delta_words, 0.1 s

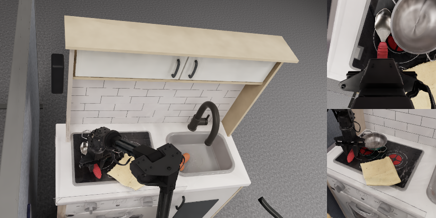R 12 856 491, 1 100 -3, 83 1 56, 22. Camera 891, 20 73 66, 97 -26 0

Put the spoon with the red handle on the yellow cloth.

R right 25 up 33 near 2 tipaway 2 cw 6 tipleft 1 close 22
